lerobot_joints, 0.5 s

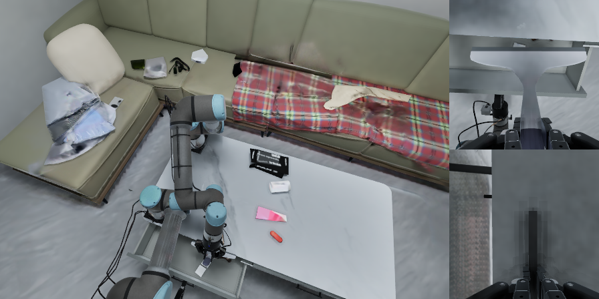R joints 14 -18 72 -56 -77 -89, 276 -573 57, 0 100 -3, 1 3 100, 11. L joints 24 -64 85 -138 -100 19, 382 -412 401, 2 -47 -88, 100 5 0, 28. Camera 463 -425 1453, -16 46 -87, 94 33 0
{"right_j1.pos": 13.5, "right_j2.pos": -17.8, "right_j3.pos": 71.7, "right_j4.pos": -55.7, "right_j5.pos": -76.5, "right_j6.pos": -89.3, "right_grip.pos": 13, "left_j1.pos": 23.6, "left_j2.pos": -63.6, "left_j3.pos": 85.0, "left_j4.pos": -137.7, "left_j5.pos": -99.6, "left_j6.pos": 18.5, "left_grip.pos": 32}

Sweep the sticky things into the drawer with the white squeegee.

{"right_j1.pos": 13.5, "right_j2.pos": -17.8, "right_j3.pos": 71.7, "right_j4.pos": -55.7, "right_j5.pos": -76.5, "right_j6.pos": -89.3, "right_grip.pos": 0, "left_j1.pos": 24.6, "left_j2.pos": -62.9, "left_j3.pos": 83.4, "left_j4.pos": -135.7, "left_j5.pos": -100.0, "left_j6.pos": 22.4, "left_grip.pos": 0}
